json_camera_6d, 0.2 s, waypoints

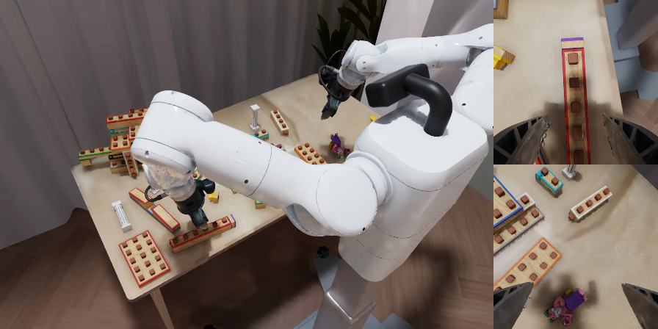R 274 -193 1250, -23 40 89, 36 -81 46, 87. L -135 157 1057, 22 60 77, 41 66 -63, 55. Camera 957, 0 -70 -71
{"right": {"position": [0.274, -0.193, 1.250], "rotation": [-0.906, -0.422, -0.045, 0.356, -0.813, 0.460], "gripper": 0.087}, "left": {"position": [-0.135, 0.157, 1.057], "rotation": [0.884, -0.457, 0.103, 0.413, 0.658, -0.630], "gripper": 0.055}}

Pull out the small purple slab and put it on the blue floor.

{"right": {"position": [0.284, -0.202, 1.252], "rotation": [-0.913, -0.405, -0.055, 0.337, -0.823, 0.457], "gripper": 0.088}, "left": {"position": [-0.134, 0.160, 1.061], "rotation": [0.875, -0.471, 0.114, 0.432, 0.651, -0.624], "gripper": 0.055}}
